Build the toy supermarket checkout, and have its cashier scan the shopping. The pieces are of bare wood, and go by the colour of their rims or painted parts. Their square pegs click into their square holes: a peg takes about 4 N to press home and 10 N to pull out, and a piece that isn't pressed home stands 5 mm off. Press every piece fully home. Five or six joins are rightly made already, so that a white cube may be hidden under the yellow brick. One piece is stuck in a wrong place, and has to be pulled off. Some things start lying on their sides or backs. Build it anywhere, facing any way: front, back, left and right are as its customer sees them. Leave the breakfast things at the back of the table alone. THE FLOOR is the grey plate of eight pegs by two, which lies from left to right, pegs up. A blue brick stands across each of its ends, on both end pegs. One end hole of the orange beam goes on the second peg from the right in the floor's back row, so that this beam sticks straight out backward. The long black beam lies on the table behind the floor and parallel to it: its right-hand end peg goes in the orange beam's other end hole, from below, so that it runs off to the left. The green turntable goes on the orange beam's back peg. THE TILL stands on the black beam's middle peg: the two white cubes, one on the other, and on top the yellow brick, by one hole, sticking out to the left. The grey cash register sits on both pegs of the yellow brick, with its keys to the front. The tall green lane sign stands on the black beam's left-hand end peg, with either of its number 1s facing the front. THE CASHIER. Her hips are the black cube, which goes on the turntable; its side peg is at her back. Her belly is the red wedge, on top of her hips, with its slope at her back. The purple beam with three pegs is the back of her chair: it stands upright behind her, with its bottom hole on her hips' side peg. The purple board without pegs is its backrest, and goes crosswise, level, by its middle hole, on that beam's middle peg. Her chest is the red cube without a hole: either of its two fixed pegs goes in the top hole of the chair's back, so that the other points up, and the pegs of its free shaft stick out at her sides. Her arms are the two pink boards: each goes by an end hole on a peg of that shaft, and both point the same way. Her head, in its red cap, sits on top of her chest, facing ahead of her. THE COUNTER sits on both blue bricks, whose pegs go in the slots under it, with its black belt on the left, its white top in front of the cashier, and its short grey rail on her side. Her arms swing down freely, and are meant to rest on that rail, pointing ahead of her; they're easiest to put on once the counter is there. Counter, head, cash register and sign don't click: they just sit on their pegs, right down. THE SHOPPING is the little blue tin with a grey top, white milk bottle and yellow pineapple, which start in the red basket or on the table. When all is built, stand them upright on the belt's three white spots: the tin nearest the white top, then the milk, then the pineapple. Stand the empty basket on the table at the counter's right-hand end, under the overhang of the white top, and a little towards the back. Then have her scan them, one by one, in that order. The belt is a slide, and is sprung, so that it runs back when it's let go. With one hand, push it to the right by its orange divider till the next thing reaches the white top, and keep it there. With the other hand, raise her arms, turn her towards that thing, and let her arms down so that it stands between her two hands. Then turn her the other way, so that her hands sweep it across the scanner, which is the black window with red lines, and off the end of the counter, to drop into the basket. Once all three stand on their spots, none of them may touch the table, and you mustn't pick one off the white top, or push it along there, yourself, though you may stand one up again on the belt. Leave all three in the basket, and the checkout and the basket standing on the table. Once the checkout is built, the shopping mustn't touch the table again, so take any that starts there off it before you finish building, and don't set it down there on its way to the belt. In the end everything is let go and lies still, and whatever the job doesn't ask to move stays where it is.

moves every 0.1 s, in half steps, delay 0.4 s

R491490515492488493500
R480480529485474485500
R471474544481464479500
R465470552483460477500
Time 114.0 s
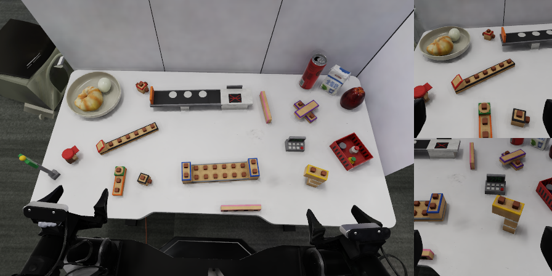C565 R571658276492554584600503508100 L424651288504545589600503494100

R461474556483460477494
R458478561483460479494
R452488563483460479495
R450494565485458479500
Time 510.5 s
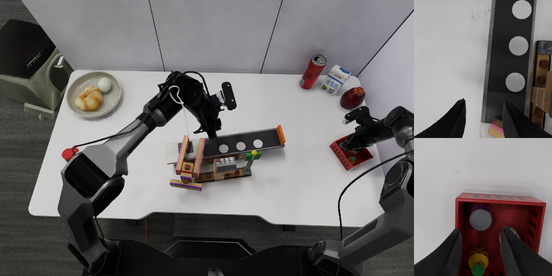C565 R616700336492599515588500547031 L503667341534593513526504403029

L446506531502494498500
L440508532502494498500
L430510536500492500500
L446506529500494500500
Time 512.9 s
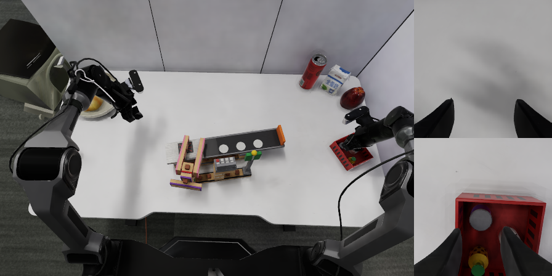C565 R616700336492599515588500547031 L438682361527595517546502411050

L441510486500492496500
L435512482500492496500
L426514476500490496500
L443510481502492498500
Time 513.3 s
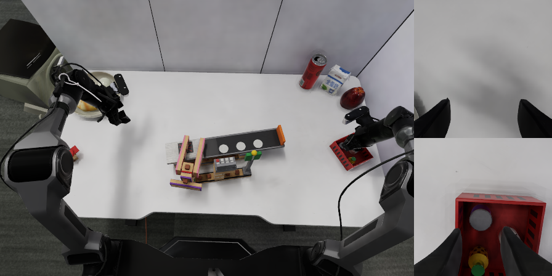C565 R616700336492599515588500547031 L427685359526595517550501413056

L445510479502492498500
L438512474502492496500
L430514468500490496500
L444510475500492496500
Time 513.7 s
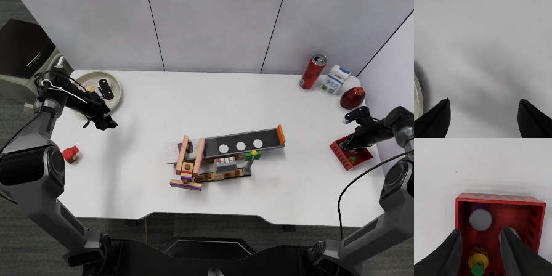C565 R616700336492599515588500547031 L416687356526595517554500416056

L448510471500492496500
L444512463502490496500
L435516456502488496500
L450510467502490496500
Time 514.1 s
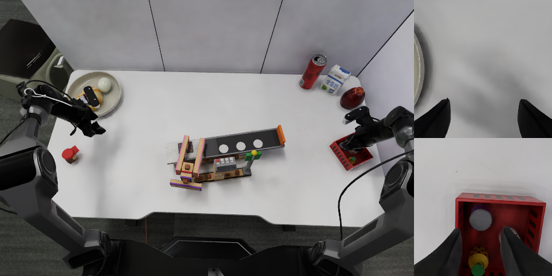C565 R616700336492599515588500547031 L407690352526595518557499418056

L452510465502490496500
L447512459502490496500
L443514451502490496500
L454510461502490498500
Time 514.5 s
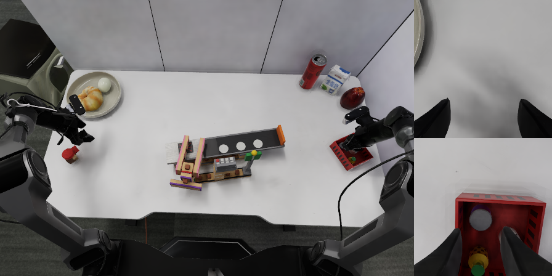C565 R616700336492599515588500547031 L396693345526595519562498422056

L464506466504492498500
L470504470504492498500
L472504472504492498500
L476502475502494498500
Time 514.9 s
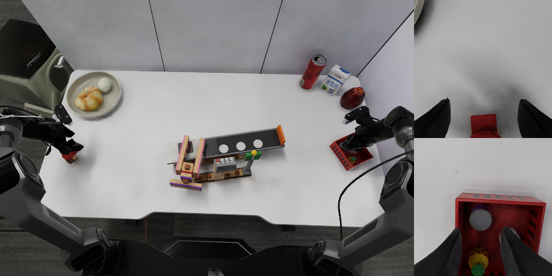C565 R616700336492599515588500547031 L387695339527594520566497425056

L481502479502494498500
L485500483502496496500
L489500485502496496500
L491500487
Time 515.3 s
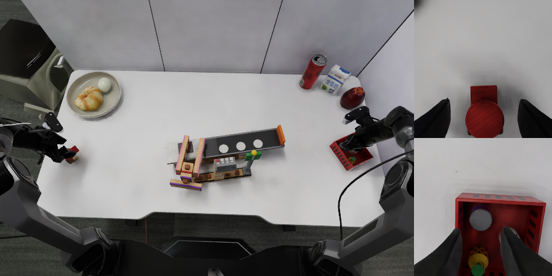C565 R616700336492599515588500547031 L382697334526594522569499427056

L493502486502496496500
L493502486502496496500
L495500488
L498498494
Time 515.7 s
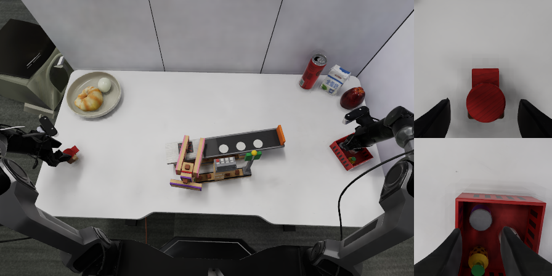C565 R616700336492599515588500547031 L378697331525594523570499429056

hold
hold
hold
hold
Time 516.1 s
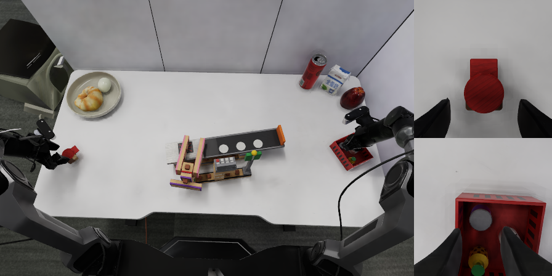C565 R616700336492599515588500547031 L377698329525594524571499430056

hold
hold
hold
hold
hold
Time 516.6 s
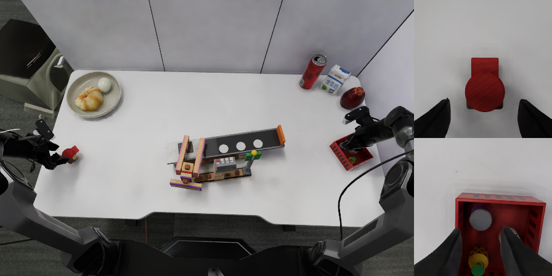C565 R616700336492599515588500547031 L376698329526593525571499430056

hold
L506516504
L508530507
L511538511
L507540514
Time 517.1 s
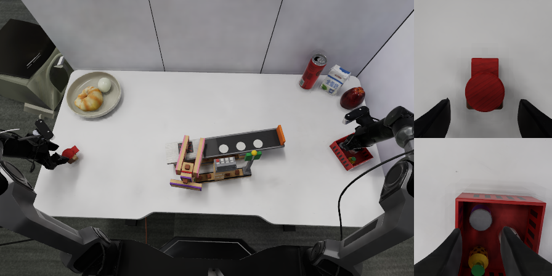C565 R616700336492599515588500547031 L377697329526593525572499430056

L507536514
L505530512
L505528510
L503522510
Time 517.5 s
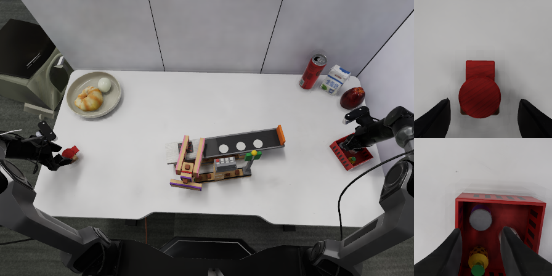C565 R616700336492599515588500547031 L378700329527593525572498431056

L503522510
L503524510
L502524508
L502520506
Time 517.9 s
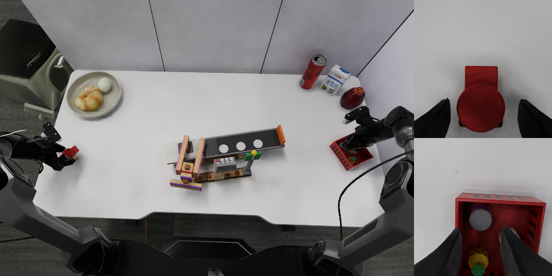C565 R616700336492599515588500547031 L379704330527593525572498431056

L500514506
L500512506
L500510506
L500510506500502504460
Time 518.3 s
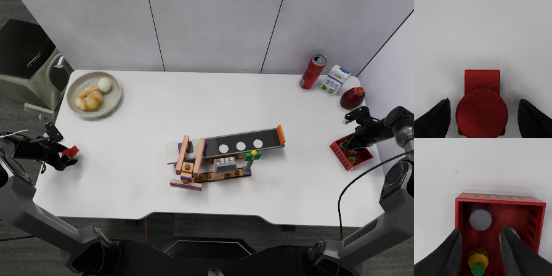C565 R616700336492599515588500547031 L379706331527593525572498431056

L500508504500500504460
L500506502500500502460
L502504500500500500462
L502504500500500500462
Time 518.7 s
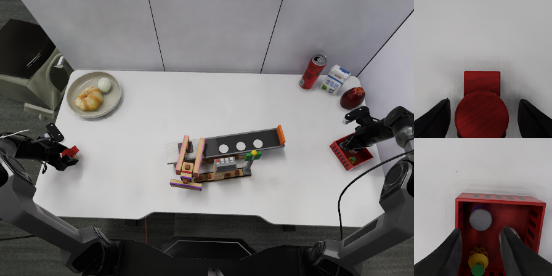C565 R616700336492599515588500547031 L379707331527593525572498431056

L500504500500500500462
hold
hold
hold
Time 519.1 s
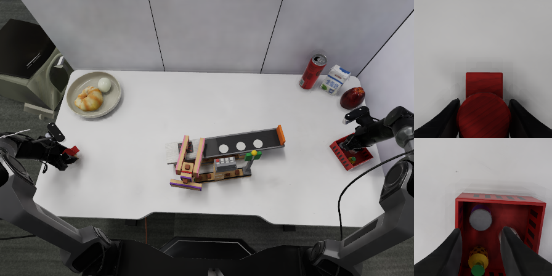C565 R616700336492599515588500547031 L379707331526593525572499430039

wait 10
L500480498
L498456498
L527452508494498500490
L551450517490496501490
L570452524488496501490
L549462515492496500490
L549462513490496501490
L557460513490494503490
L569456514488492503490
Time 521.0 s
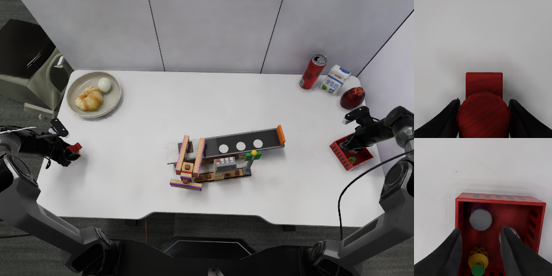C565 R616700336492599515588500547031 L385703334525594522573497431039

L573454512488492505490
L574454505488490505490
L572452504490490507490
L572452502492488506490
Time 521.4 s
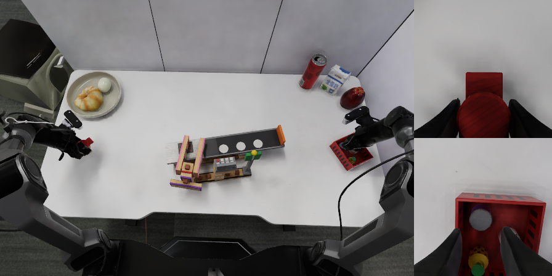C565 R616700336492599515588500547031 L396699337524595517574493433039

L572450498493488508490
L570450496493486508490
L568450492495486510490
L568450490497484510490
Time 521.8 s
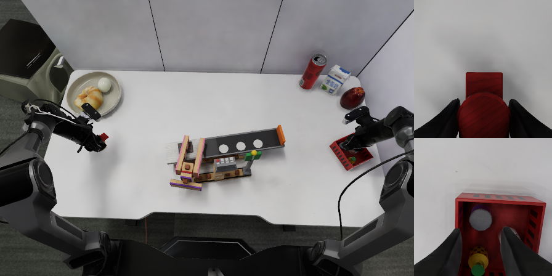C565 R616700336492599515588500547031 L410695338522597512577491437039

L567448488499484510490
L565448484501482510490
L565446480503482512490
L563446480505480512490
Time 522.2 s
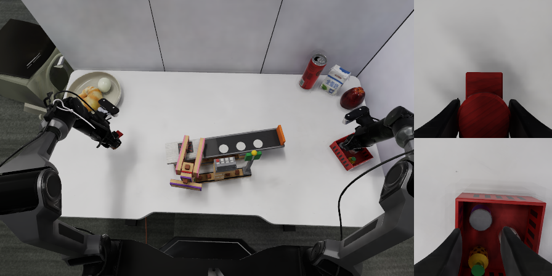C565 R616700336492599515588500547031 L423690338517598509581491442039

L561444476507480510490
L559442474508478507490
L556442473510478507490
L554440471514476505490
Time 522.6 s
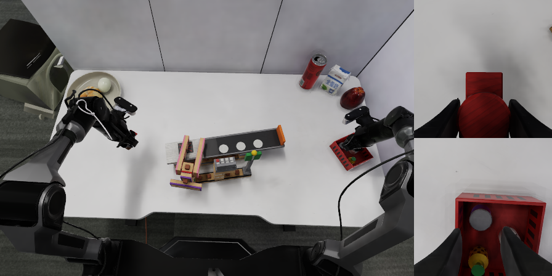C565 R616700336492599515588500547031 L437684335511599509585495448039

L552438467516476503490
L550438467516476503490
L555432457520472499490
L563424446524466495490
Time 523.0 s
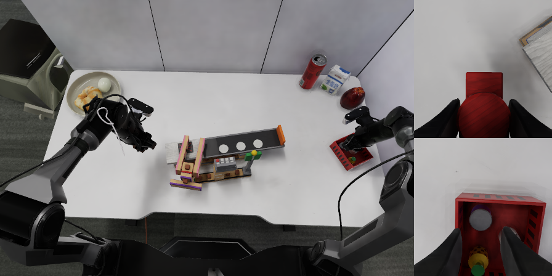C565 R616700336492599515588500547031 L449678330507599513590500456039

L564416440527462486490
L558412438527460480490
L532434462519470485490
L505456488514480493490
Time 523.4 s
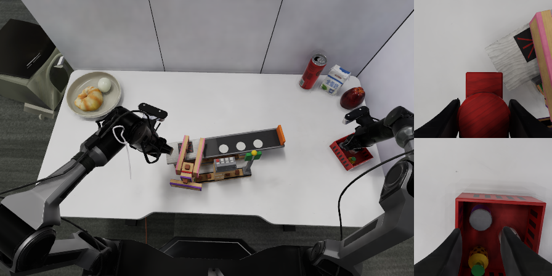C565 R616700336492599515588500547031 L461670322504598522594503467039

L490472505508490498490
L489476509506494500490
L488478507506494500490
L488478507506494500490
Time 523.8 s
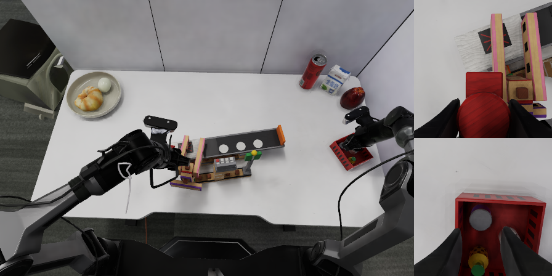C565 R616700336492599515588500547031 L472661312507594532598499482039

L490482507506496500490
L494488504
L496494502
hold
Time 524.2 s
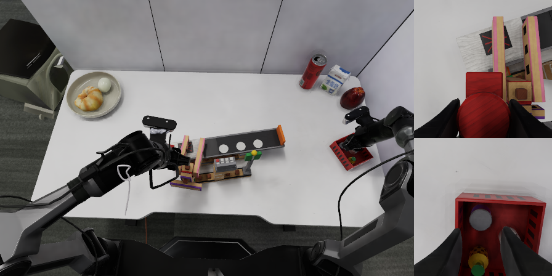C565 R616700336492599515588500547031 L471660312507594534599499484039

hold
hold
hold
L524514499
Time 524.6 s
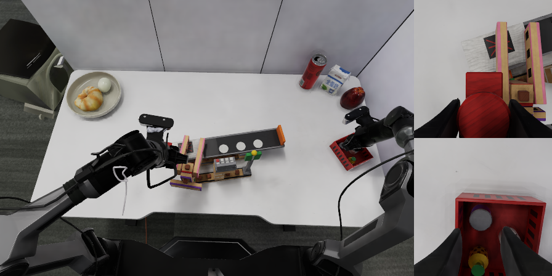C565 R616700336492599515588500547031 L471658313506593536599499486039

L544524497498500500490
L556532497
L544526499
L538522500
L536520500
L536520498
L534520498
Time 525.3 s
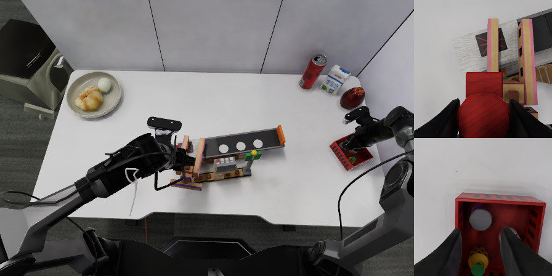C565 R616700336492599515588500547031 L475661312505594535599500486039

L530516498500502500490
L526516498
L524514499
L518518499
